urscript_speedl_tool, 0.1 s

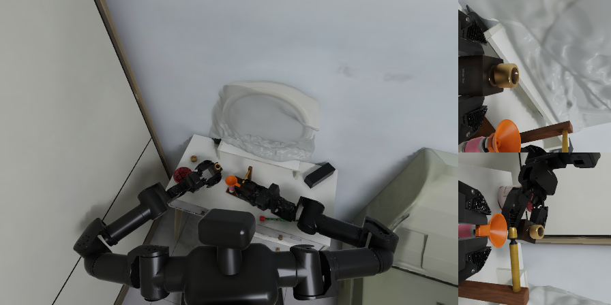R 27 1071 557, -80 17 57, 58 0 81, 16. L -80 1069 646, 71 26 66, 56 36 -75, 46. Camera 1175, -1 82 57, 100 2 0

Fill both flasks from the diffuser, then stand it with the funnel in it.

speedl(in_tool([0.000, 0.000, 0.000, 0.00, 0.00, 0.00]), a=5) # right
rq_move(255) # right
speedl(in_tool([0.000, 0.000, 0.000, 0.00, 0.00, 0.00]), a=5) # left
rq_move(255) # left
